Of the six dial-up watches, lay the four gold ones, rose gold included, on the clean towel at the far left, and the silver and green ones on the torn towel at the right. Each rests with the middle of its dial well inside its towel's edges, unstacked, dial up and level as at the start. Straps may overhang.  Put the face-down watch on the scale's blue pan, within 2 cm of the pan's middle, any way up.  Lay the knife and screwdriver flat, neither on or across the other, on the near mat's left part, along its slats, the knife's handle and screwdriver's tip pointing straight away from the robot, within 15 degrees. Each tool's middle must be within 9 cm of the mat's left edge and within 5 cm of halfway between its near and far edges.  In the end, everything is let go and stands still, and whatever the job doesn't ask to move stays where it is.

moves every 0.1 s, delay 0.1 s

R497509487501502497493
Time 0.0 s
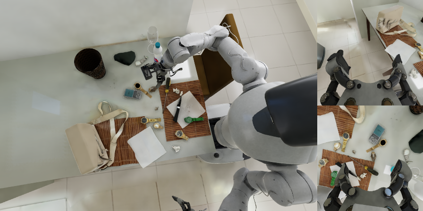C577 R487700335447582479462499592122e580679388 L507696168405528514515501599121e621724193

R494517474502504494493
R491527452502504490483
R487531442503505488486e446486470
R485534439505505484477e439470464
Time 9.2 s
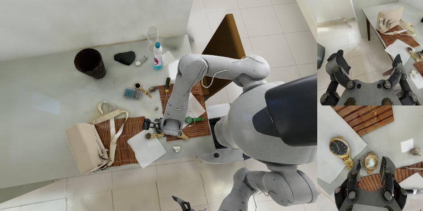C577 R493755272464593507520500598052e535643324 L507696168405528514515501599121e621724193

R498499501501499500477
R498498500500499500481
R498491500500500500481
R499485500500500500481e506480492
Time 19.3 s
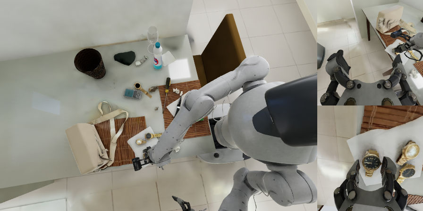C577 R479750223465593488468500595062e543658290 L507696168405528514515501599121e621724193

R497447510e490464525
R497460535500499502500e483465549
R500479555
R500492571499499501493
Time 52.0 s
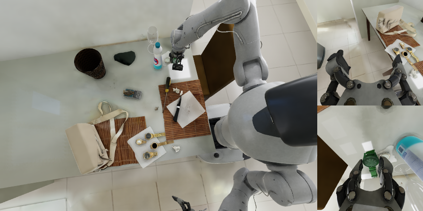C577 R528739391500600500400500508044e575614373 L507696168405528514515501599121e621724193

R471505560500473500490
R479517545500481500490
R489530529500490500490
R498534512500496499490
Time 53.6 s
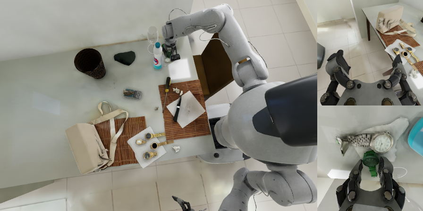C577 R517755413500600500404500473049e566637381 L507696168405528514515501599121e621724193

R501477500
R500459498
R501448496
R512457477501505502500
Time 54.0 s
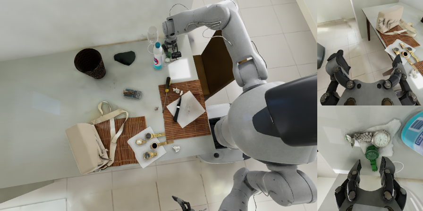C577 R518744412501600500404501473054e570630380 L507696168405528514515501599121e621724193

R526472458502509502500
R528485440500513500500
R520488438500515500500
R502492437499516500500e495477477
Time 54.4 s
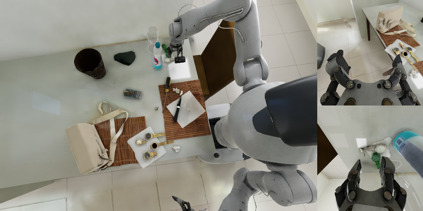C577 R526735395500600502401500490054e578615376 L507696168405528514515501599121e621724193

R487494437498518500500e479483471
R481499441500513499496
R483504440500507498500
R484509441501504499500
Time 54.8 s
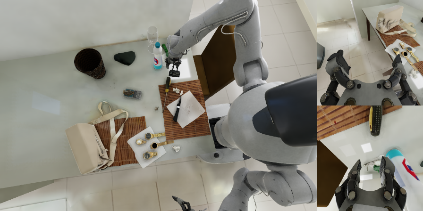C577 R521733370499600499401499514053e572609367 L507696168405528514515501599121e621724193

R486513444502502499500
R493522461
R496528476501500499500
R500519491
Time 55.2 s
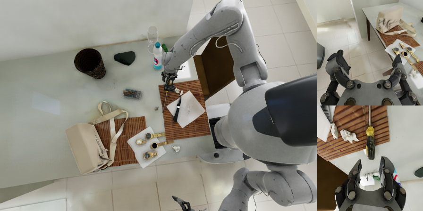C577 R515739351499600499402499518051e562611358 L507696168405528514515501599121e621724193

R501506497e496506502
Re501502504
hold
hold
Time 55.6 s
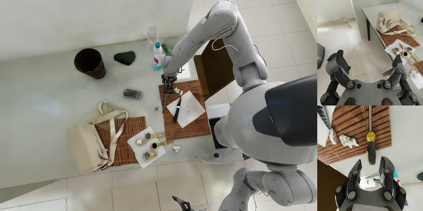C577 R516743349500600500402500519051e559614358 L507696168405528514515501599121e621724193

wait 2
R500510502
R500520503
R502525502500499499500
R502523502
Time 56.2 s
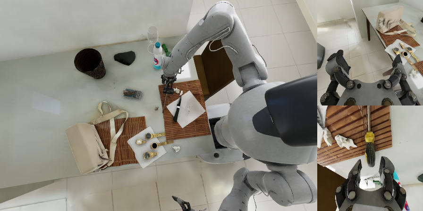C577 R515747350499600501402499518051e557616358 L507696168405528514515501599121e621724193

R502518501
R502515500
R501509499500500500466
R501505499500500500466
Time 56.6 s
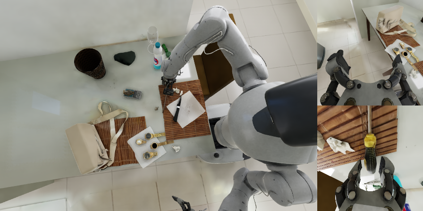C577 R515753350500600501401500517046e553621358 L507696168405528514515501599121e621724193

R500502499499500500477e501503505
R501501499499500499483e501503505
R501494499500501500483
R501488499500500500483
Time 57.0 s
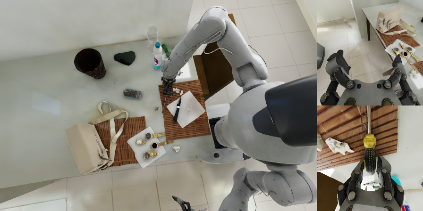C577 R515754350500600500401500517035e554621359 L507696168405528514515501599121e621724193

R500477500
R499471501
R498468500
R499469500
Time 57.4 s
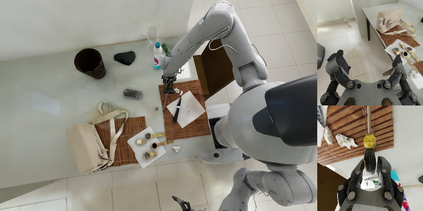C577 R516745350500600500401500517035e558616360 L507696168405528514515501599121e621724193

R499482501e512491505
R499494501e506499505
hold
hold
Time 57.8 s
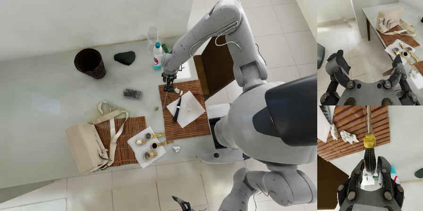C577 R515739351500600501401500517035e562612360 L507696168405528514515501599121e621724193

hold
R507500489500505500490
R514500479500510500490
R525499462500516499490
R532499450500521500490
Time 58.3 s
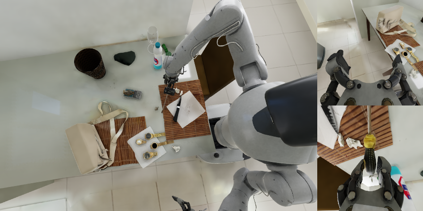C577 R519739344500600500404500529035e562611358 L507696168405528514515501599121e621724193

R538499443500522499490e500494490
R540499443500522499490e497499494
R540500439499523499490
R542500440500523499490
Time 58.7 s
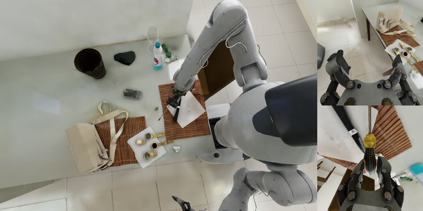C577 R532738322499600500421499561035e561609354 L507696168405528514515501599121e621724193

R542500440500522499490
R542501440499522499490e474525492
R541501440499522499490e468533490
R543501438498523498490
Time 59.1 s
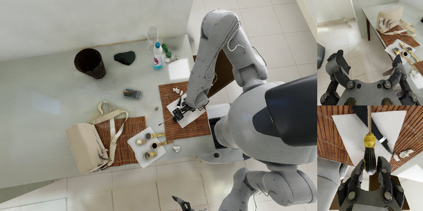C577 R547738299498600501449498586035e553614348 L507696168405528514515501599121e621724193

R542502439499522498490
R543504440499522498490
R532516454499516499490e486507434
R524528467500512500490e492504431
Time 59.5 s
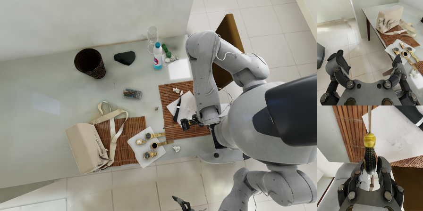C577 R562739276501600499480501598035e542627337 L507696168405528514515501599121e621724193

R511532489503503501490
R504531500
R501524502
R501519502e498508486
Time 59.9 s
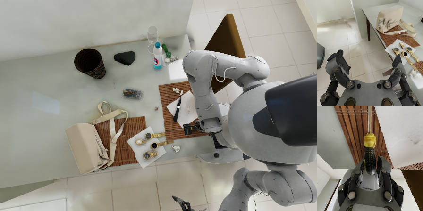C577 R566750270500600500486500599035e539631320 L507696168405528514515501599121e621724193

R501510501e501501489
R501504502
hold
hold
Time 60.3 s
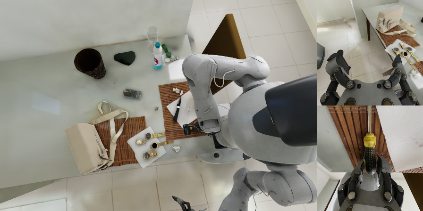C577 R566754271500600500486500599035e538632317 L507696168405528514515501599121e621724193

R500501501500500500514
R500500501500500500511
R500488501500500500509
R500477501
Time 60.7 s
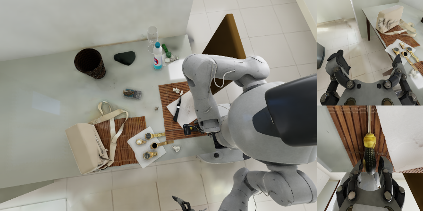C577 R566753271501600500486500599045e539631318 L507696168405528514515501599121e621724193

R496461500499498501500
R493451502499496501500e523455520
R478463510498483503500e521463529
R462480520498470506500
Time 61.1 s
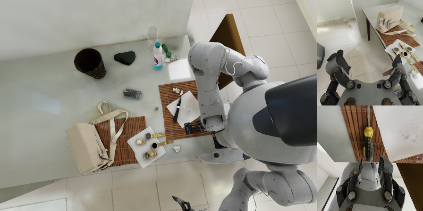C577 R565739272501600500478500598045e544620324 L507696168405528514515501599121e621724193

R458492528499467505495
R458497529498465504495e518481526
R456499532498464504494e519481523
R454500534499465504500
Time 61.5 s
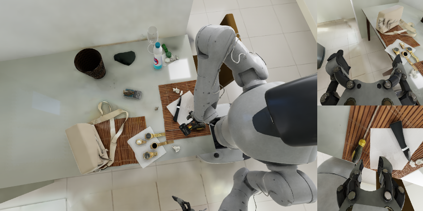C577 R550736280496600494435502576041e550613335 L507696168405528514515501599121e621724193

R456505532498468504495
R459509529497469503500
R471519523498478501500e492514515
R479526515499487501500e485522509
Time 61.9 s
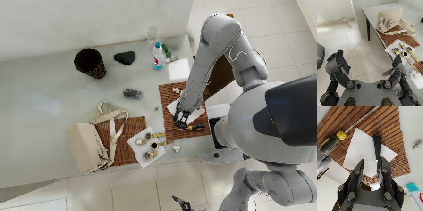C577 R534738291495599488407500536036e553611341 L507696168405528514515501599121e621724193

R494519506499494499500
R499507502
hold
hold
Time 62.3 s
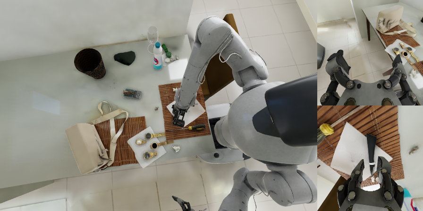C577 R530744294496599487404500529036e550616343 L507696168405528514515501599121e621724193

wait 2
R500510501
R500519502
R502522504
R502519503
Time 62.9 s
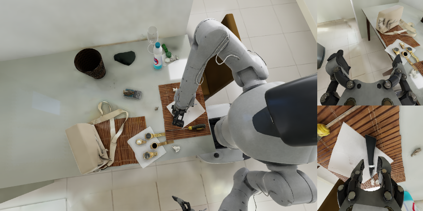C577 R530748294496599487404500529036e548618342 L507696168405528514515501599121e621724193

R501516502
R500513502
R501508501500500500470e496508503
R501504501500500500470e498505504
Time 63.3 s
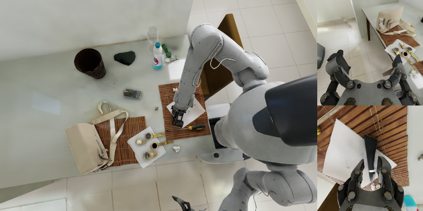C577 R530754295496599487404500528031e545622341 L507696168405528514515501599121e621724193

R501501500500500500481
R501500500500500500486
R501493500500500500486
R501487500500500500486
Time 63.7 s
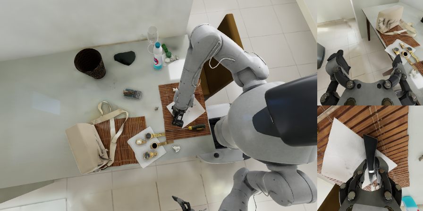C577 R530754295496599487404500529021e545623342 L507696168405528514515501599121e621724193

R499476499
R498470499
R497468499
R498469499e517485516
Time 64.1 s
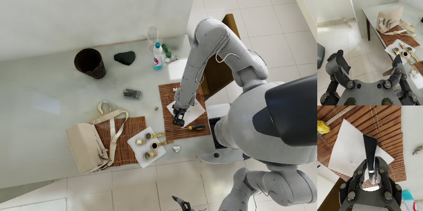C577 R531745295497599487404500529021e549617345 L507696168405528514515501599121e621724193

R498481499e510493512
R499493498
R500499499
hold
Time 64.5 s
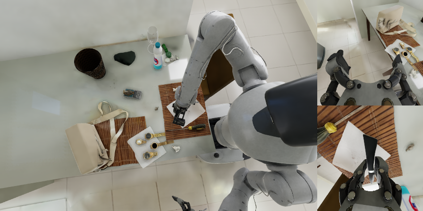C577 R530739295496599487404500529021e552615348 L507696168405528514515501599121e621724193

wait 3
R504501487500515500490
R508503473500530500490
R517502459500534499490
R519500452500535499490
R520490441499531499490e476529477
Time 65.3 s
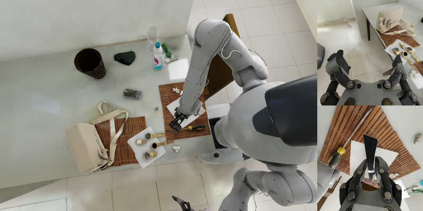C577 R533739284490599491426499568021e548619342 L507696168405528514515501599121e621724193

R520483433499527499490e477529469
R518490438498528499490
R515501450499529500490
R511524471499524499490
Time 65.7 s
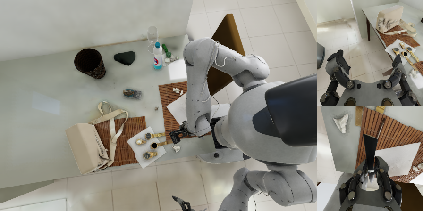C577 R539735262487599495463499593021e539630331 L507696168405528514515501599121e621724193

R503540486500521501490e494517462
R504543497501511499490e497513470
R500536503
R500526502
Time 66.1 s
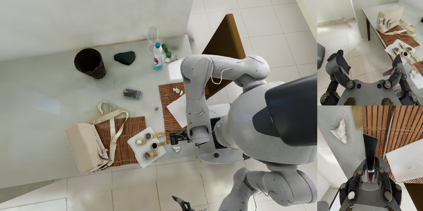C577 R540748256486599497486501599021e537636319 L507696168405528514515501599121e621724193

R502520502e503499482
R501510501e504493485
R498503503
R498501501
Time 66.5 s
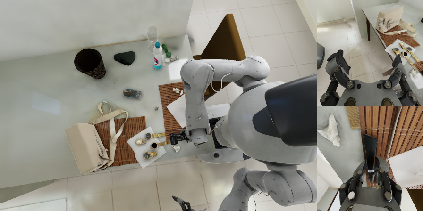C577 R541754256487599498486500599021e537637314 L507696168405528514515501599121e621724193

hold
hold
R500500501500500500514
R500500501500500500511
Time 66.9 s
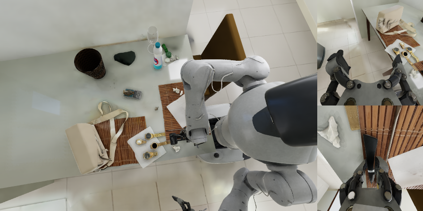C577 R540754256486599498486500599022e538636313 L507696168405528514515501599121e621724193

R500486500500500500509e509477493
R500472500e515463494
R496450500501499502509
R497436500500499501509
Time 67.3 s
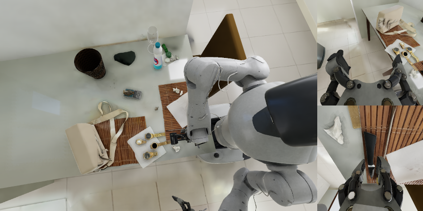C577 R541747257487599499486499599032e541628313 L507696168405528514515501599121e621724193

R497437497498500501512
R497447497498500501508e528458511
R498471498499500501505e521472501
R495489500
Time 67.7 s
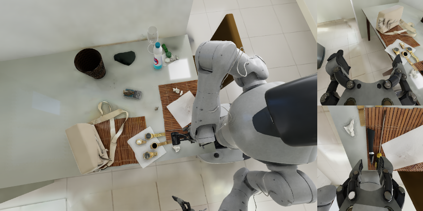C577 R541726256488599498486501599045e549613318 L507696168405528514515501599121e621724193

hold
hold
hold
hold
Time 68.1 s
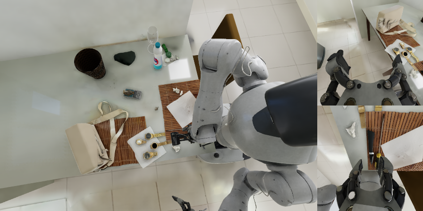C577 R540724256487599498486500599046e551611318 L507696168405528514515501599121e621724193

hold
hold
hold
hold
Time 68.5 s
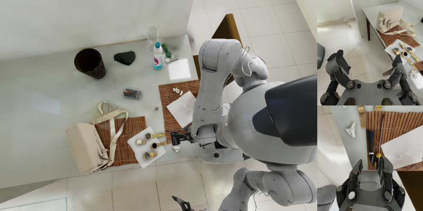C577 R540724256487599498486500599046e551611318 L507696168405528514515501599121e621724193

hold
hold
hold
hold
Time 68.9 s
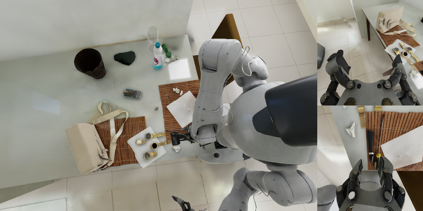C577 R540724256487599498486500599046e551611318 L507696168405528514515501599121e621724193

hold
hold
hold
hold
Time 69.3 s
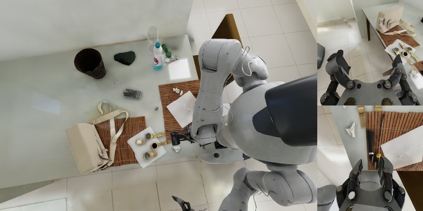C577 R540724256487599498486500599046e551611318 L507696168405528514515501599121e621724193

done
